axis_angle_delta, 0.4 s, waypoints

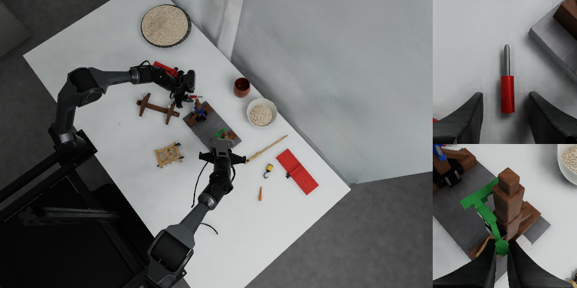R 437 -98 125, 45 50 -74, 71 -70 -4, 10. L 497 191 13, 36 -33 -87, -65 -76 2, 38. Camera 259 -277 1132, 16 20 -97, 77 -64 0

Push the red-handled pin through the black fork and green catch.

right position: 0.0 0.0 -0.1; rotation: 0.64 0.55 -0.54 0.4; gripper: 0.0
left position: 0.1 -0.2 -0.1; rotation: 0.30 -0.93 -0.22 1.1; gripper: 3.7
